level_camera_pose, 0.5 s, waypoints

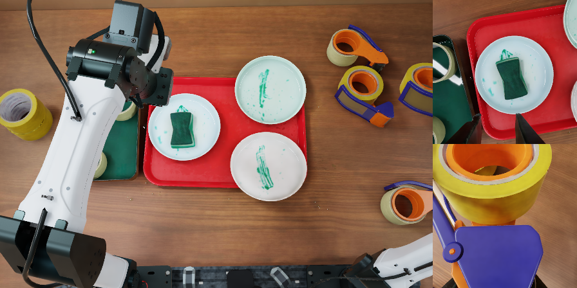R 521 718 312, -32 81 48, 89 8 46, 39. L -132 643 338, 9 94 34, 98 -2 -20, 25. Camera 890, -1 94 33, 100 2 0
R630680328468581548589508546039 L467661334509594534598498480025

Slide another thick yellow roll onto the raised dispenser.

R639696327466573559590506543000 L467661334509594534598498480026
